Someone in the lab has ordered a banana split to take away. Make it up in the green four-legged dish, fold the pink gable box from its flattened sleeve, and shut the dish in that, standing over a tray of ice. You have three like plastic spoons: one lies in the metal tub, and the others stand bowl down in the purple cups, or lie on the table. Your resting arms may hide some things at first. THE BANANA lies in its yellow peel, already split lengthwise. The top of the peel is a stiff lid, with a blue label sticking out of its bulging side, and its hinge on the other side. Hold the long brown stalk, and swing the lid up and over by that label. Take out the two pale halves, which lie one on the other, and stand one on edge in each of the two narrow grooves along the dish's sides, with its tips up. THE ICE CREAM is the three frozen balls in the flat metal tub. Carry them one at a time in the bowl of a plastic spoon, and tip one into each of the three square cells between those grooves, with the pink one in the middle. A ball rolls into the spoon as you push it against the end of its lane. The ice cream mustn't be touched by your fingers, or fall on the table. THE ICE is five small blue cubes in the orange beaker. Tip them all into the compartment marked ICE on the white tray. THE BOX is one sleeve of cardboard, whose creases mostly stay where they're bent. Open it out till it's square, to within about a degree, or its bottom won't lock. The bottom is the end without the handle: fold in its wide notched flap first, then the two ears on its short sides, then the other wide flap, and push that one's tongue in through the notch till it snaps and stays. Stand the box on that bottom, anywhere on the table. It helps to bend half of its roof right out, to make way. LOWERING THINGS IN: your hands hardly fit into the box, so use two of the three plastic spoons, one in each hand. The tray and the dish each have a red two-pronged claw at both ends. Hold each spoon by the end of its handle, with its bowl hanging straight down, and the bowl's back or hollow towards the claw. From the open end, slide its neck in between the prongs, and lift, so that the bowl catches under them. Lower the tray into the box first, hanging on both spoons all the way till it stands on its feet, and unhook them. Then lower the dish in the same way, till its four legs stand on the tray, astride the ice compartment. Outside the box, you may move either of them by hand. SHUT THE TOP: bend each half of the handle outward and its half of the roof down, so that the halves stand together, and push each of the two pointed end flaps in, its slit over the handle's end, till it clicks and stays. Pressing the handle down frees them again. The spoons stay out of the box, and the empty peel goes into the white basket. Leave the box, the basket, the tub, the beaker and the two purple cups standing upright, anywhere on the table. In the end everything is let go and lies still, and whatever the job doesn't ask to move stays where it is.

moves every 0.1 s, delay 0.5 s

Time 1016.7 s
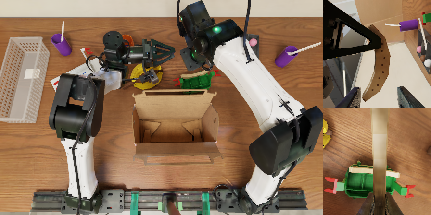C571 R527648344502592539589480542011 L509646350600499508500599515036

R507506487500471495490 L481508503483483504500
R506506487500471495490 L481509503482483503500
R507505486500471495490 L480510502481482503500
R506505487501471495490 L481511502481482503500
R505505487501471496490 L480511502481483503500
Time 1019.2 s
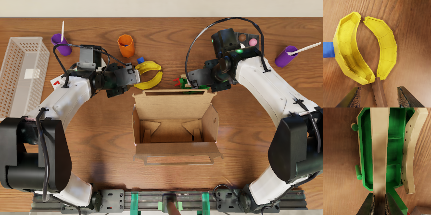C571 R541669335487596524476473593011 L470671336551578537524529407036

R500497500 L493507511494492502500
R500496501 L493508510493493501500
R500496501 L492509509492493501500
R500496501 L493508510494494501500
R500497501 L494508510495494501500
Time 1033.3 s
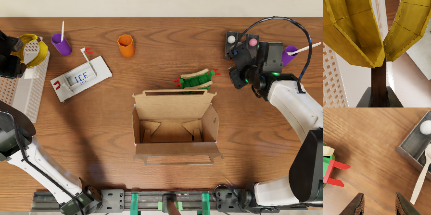C571 R564666347484576563586480546033 L376660336498598522599505490011

R524516496503527510500 L480490502504496505490
R523518495502525509500 L481489502504496505490
R521520493500523508500 L481490502504497505490
R516521492498517506500 L481489502504497505490
R515523492497515505500 L484489501503497504490
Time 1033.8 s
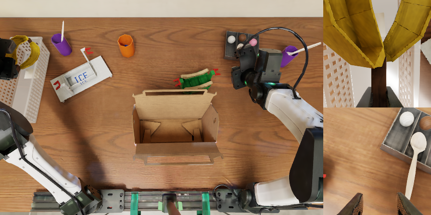C571 R567668348491570571595486527033 L371662337495597523600506495011

R515522492498515504500 L490488503503499504490
R515523492498515504500 L496490504503500502490
R515523492498515504500 L500494503
R514522492498514504500 L501495502
R512520491497511503500 L501496502
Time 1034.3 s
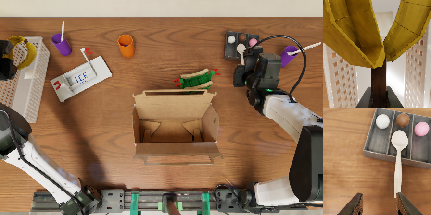C571 R572669350500564577600495504033 L367662336491597524600509498011

R509519490496509502500 L501496502
R508517491496507501500 L501496502
R507517491496506500500 L502498501
R506517491496505500500 L502498501
R506517491496505500500 L502499500
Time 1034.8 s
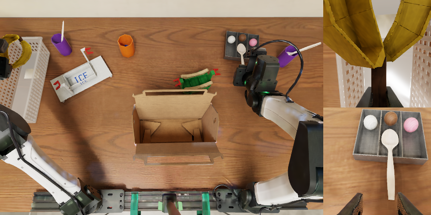C571 R575670351506562578600500493033 L366661337490596525599511499011

R505514493497504500500 L502499500
R503507496
R502502498
hold
hold
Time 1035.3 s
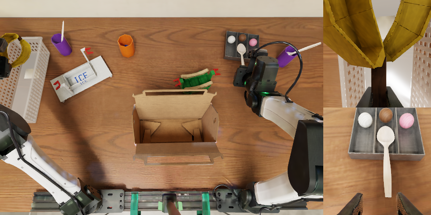C571 R576672350509563577599500489033 L366660337489596526599511499011

hold
hold
R503507510 L501510499
R507514520501500499500 L501521498498500499490
R508521528 L503529495496500497490
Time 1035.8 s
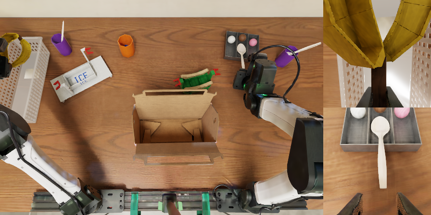C571 R577675348511565575599500485033 L366660337490596526599511499011

R508515533 L503530496496500497490
R506503528503499499500 L502524496497500498490
R504494519504499499500 L503527495496500497490
R503490513504498499500 L502529495495500497490
R502489511503498499500 L502530496495500497490
R502491510502498499500 L502528495495500497490
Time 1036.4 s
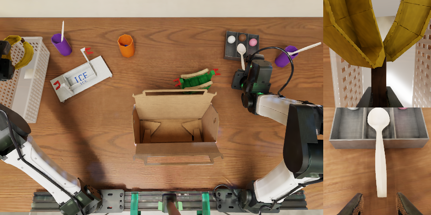C571 R578684353512566574599500484033 L366665338490596526599511499011

R501491510502498499500 L503531494495500496490
R501491510502498499500 L503533494494500496490
R501494507 L503533494494500496490
R500498503 L503533494494500496490
L503533494494500496490
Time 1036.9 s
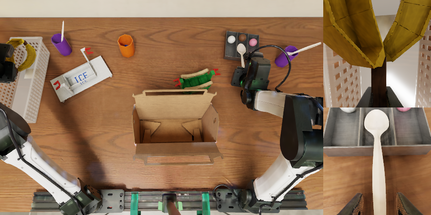C571 R579685356512566575599500484033 L366669338490596526599511499011

L503533494494500496490
L503531493494500496490
L503528493495500496490
L503525494495500497490
L503524494495500497490
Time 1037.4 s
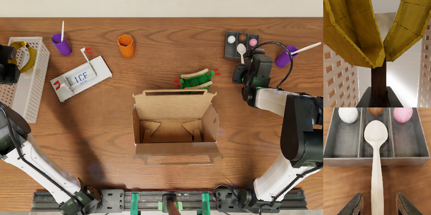C571 R580682358513564576599499484033 L366673338490596526599510499011

L503523494495500497490
L503523493495500497490
L503520494496500497490
L501512496497500498490
L499503499
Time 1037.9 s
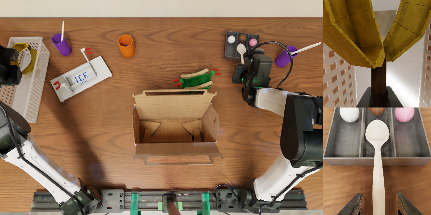C571 R580683358512564576599499485033 L366675338491596525600510499011

L498498500
L498496500
L498496500
L498496500
L498497500
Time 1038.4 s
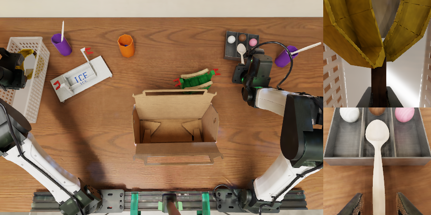C571 R580683358512564576599499485033 L367681336494598521600506498011

L498496501
L498496501
L498497502
L499498501
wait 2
R500500500500500500467 L499499501500500501521
R500500500500500500467 L499499501500500501521
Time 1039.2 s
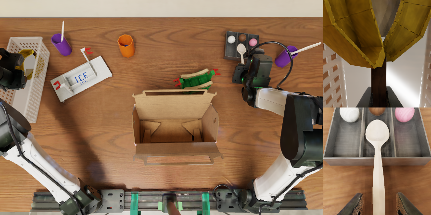C571 R580683358512564576599499485033 L367681336494598520600506498011

R500500500500500500489 L499499501500500501516
R500500500500500500490
R500500500500500500490
R500500500500500500490
hold
hold
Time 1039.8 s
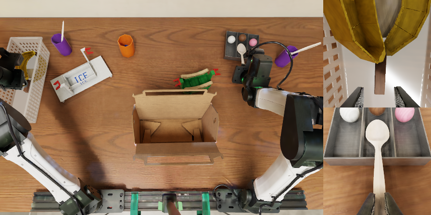C571 R580683358512564576599499485010 L366681336494598521600506498031

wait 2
L501487501
L501475501
L500465501
L500463501
L502453500
L505445499502500500500
L518447495506501499500
L533456491508503498500
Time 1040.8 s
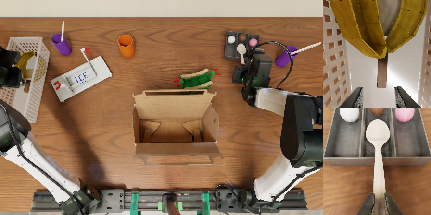C571 R580683358512564576599499485010 L366676336494598520600507498031

L546466487509504496500
L550464491512504496500
L554466494513504496500
L543479497509503495500
L543489499509503494500
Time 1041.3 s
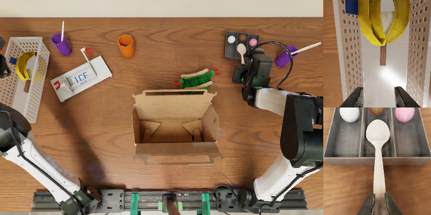C571 R580683358512564576599499485010 L368656335493597522600508499031

L546496502510503494500
L556496502511504493500
L547492501509503493500
L546492502509503493500
L547497503511503493500
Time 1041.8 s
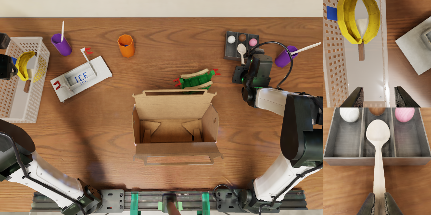C571 R580683358512564576599499485010 L382645332494593536600508495031

L555501504511504493500
L545499500508503493500
L544500501508503493513
L545503504509503493513
L554507505510504492506
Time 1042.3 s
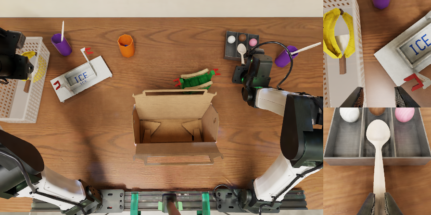C571 R580683358512564576599499485010 L396644335498588548599506492031

L543505501507503492500
L541507500506502492511
L542508504508502493511
L550512505509504493505
L540510499505503494500
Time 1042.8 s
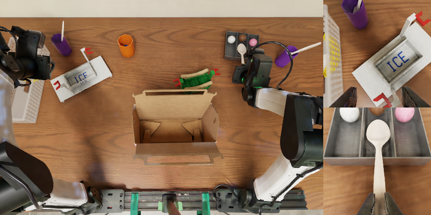C571 R580683358512564576599499485010 L410645339503581559599506488044

L536512500505502493511
L537512505508502494511
L544516506508503494505
L535516499503502495500
L530519501502501495511
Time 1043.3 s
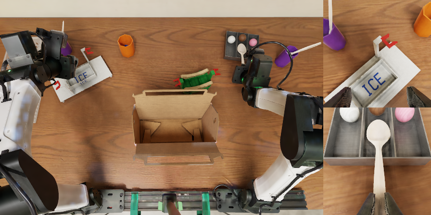C571 R580683358512564576599499485010 L426649344510572569598503483054

L530523506504501495511
L536532509504502495505
L528536501498501495500
L522541502497501496511
L520538509501500497511
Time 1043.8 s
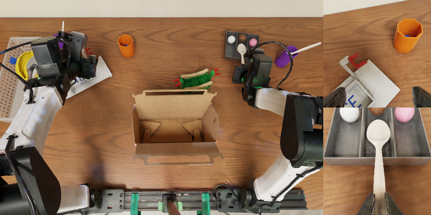C571 R580683358512564576599499485010 L438650350515561578598502479070

L523542511501501497505
L520542502496501497500
L515538500496501497500
L513530502498500497500
L513529502498501498500
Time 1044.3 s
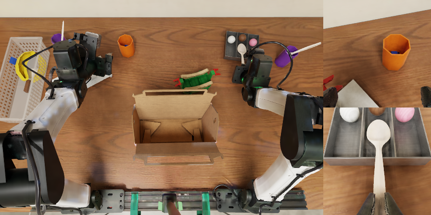C571 R580683358512564576599499485010 L447655357519551584597502476082

L513528500497501498500
L511521500
L510516500499501498500
L509513501
L510512501
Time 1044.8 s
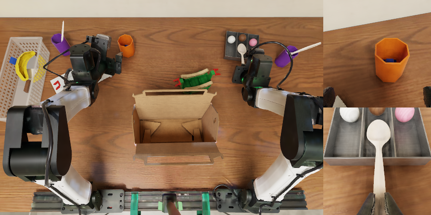C571 R580683358512564576599499485010 L453665364522547586597502475085

L510512502500501498500
L511509504
L509507502
L508504501
L507500501
